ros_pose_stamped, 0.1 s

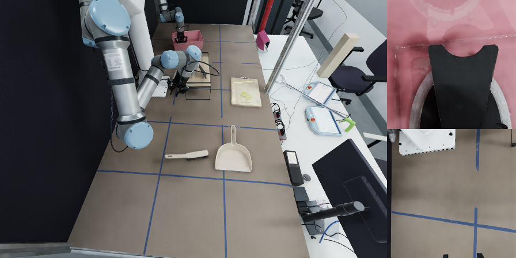R 258 -368 276, -43 -2 -90, 90 3 -43, 36. L 178 646 29, -2 16 -99, 99 14 0, 51. Camera 438 -1128 1014, -4 56 -83, 100 7 -1
right_pose: {position: {x: 0.2578, y: -0.3676, z: 0.2758}, orientation: {x: -0.678, y: -0.702, z: 0.158, w: 0.152}}
right_gripper: {position: 0.0362}
left_pose: {position: {x: 0.1781, y: 0.6456, z: 0.0293}, orientation: {x: -0.654, y: -0.752, z: -0.052, w: 0.059}}
left_gripper: {position: 0.0513}

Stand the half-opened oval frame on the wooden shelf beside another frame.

right_pose: {position: {x: 0.2579, y: -0.3677, z: 0.2760}, orientation: {x: -0.678, y: -0.702, z: 0.158, w: 0.151}}
right_gripper: {position: 0.0364}
left_pose: {position: {x: 0.1781, y: 0.6456, z: 0.0293}, orientation: {x: -0.654, y: -0.753, z: -0.052, w: 0.058}}
left_gripper: {position: 0.0478}
